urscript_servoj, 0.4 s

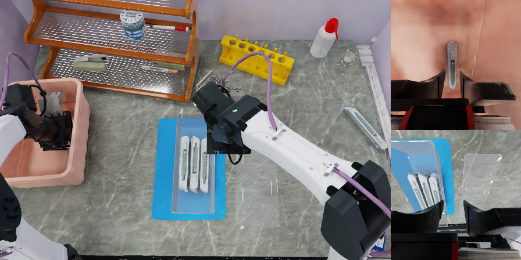R joints 41 111 91 -57 14 38, 309 -61 99, 32 -3 -95, 0 -100 3, 53. L joints 19 105 67 -34 13 12, 346 390 27, 36 -14 -92, 6 -98 17, 38. Camera 14 -5 845, 42 3 -91, 2 -100 -3
servoj([0.7088, 1.9338, 1.5901, -0.9989, 0.2380, 0.6703]) # right
rq_move(100) # right
servoj([0.3239, 1.8401, 1.1636, -0.5982, 0.2342, 0.2171]) # left
rq_move(143) # left

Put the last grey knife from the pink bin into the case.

servoj([0.3570, 1.7595, 1.3660, -0.8517, 0.0642, 0.1331]) # right
rq_move(98) # right
servoj([0.3242, 1.8538, 1.1635, -0.5947, 0.2308, 0.2356]) # left
rq_move(141) # left
